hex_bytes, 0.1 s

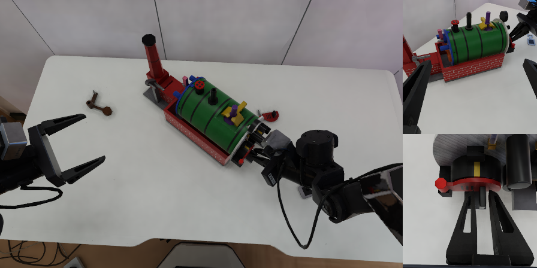R 141 635 212, -61 61 50, 64 0 77, 16. L -213 452 181, 84 14 52, 52 0 -85, 97. Camera 729, 0 92 39, 100 0 0

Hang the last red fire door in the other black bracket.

8027FE783800800800D4A800800800800800800000
